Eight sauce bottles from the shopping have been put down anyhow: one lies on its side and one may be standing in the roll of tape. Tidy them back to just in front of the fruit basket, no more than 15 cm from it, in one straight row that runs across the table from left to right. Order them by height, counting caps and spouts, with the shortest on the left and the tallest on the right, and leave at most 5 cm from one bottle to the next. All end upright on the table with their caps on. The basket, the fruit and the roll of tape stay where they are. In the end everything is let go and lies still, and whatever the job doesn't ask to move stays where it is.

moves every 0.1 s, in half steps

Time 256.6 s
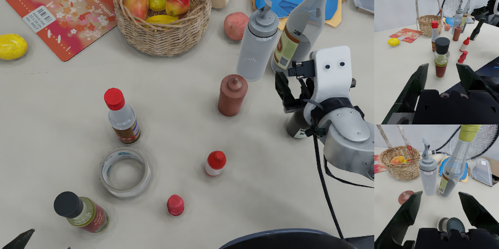C568 R547630328484543589598496519070e592605257 L457628259534541585593498463053e463615180

R547496440502480499500
R533502439502478503500 L498502497
R530512438502476506500 L498502497
R526514449504480505500
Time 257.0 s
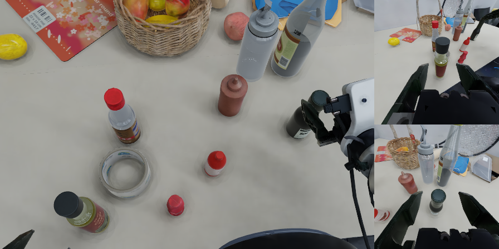C568 R556633316474544586595496531070e597593245 L456628258534541585593498464053e463614180

R521520453505480503500 Le498488497
R522538450501480504500 Le498486497
R530552444498482501500
R523536464500488500500
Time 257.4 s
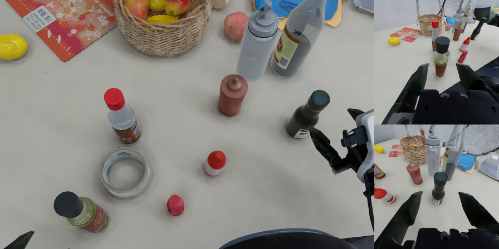C568 R558638307462542583591499542070e597588242 L456628258534541585593497464053e463613179

R523534467499492498500
R523538467498492497500
R524546463495492497500
R521542468495494497500
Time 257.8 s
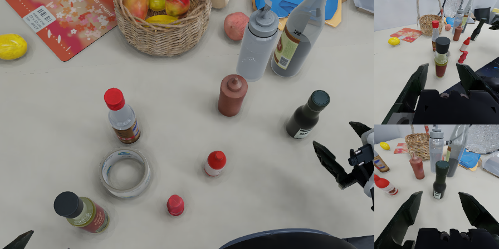C568 R560642303458541581588500547070e598590241 L456628258534541585593497464053e463613179

R517532476495496497500
R517530476495498497500
R518528478495498497500
R517530476495498497500
